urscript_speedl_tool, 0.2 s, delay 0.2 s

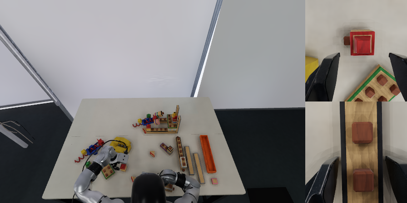R -30 1003 242, -49 86 11, 21 0 98, 47. L -197 938 329, 25 97 -6, -20 -1 -98, 55. Camera 1015, 0 74 67, 100 0 0

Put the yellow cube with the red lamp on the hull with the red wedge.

speedl(in_tool([0.003, 0.005, -0.005, -0.01, 0.01, 0.00]), a=5) # right
rq_move(107) # right
speedl(in_tool([0.000, 0.000, 0.000, 0.00, 0.00, 0.00]), a=5) # left
rq_move(82) # left
